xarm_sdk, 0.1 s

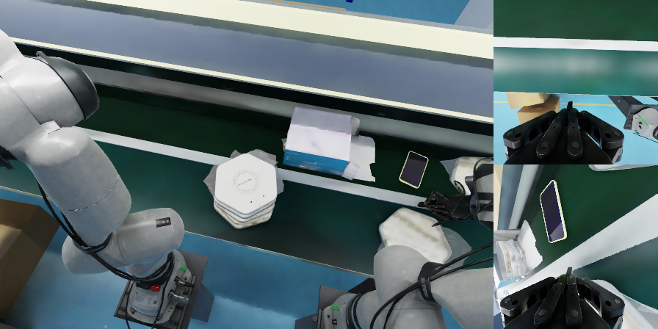R 430 -525 32, 30 48 -82, -45 -69 -57, 0. L 277 832 305, -17 -1 -99, 3 -100 1, 0. Camera -116 1 1003, 50 12 -86, 23 -97 0
right.set_servo_cartesian([430.3, -525.2, 31.5, -145.5, 0.5, -32.6])
right.set_gripper_position(0)
left.set_servo_cartesian([276.8, 832.5, 304.8, 179.7, 9.8, 1.6])
left.set_gripper_position(0)

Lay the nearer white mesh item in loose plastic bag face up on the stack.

right.set_servo_cartesian([430.8, -526.0, 19.6, -145.1, 0.1, -32.0])
left.set_servo_cartesian([276.9, 832.3, 304.9, 179.7, 9.8, 1.6])
